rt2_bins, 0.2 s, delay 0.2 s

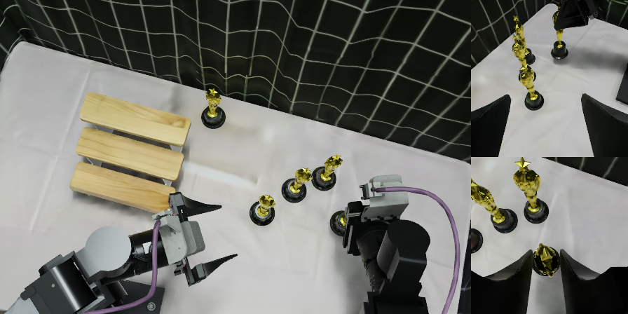R 233 -181 134, 79 26 -56, 30 -95 -2, 29. L 142 34 212, 49 -86 -18, -87 -49 0, 76. Camera 55 -5 1057, 24 5 -97, 21 -98 0

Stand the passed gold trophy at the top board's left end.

0 109 152 158 129 125 165 255 128 128 128 128 128 128 35
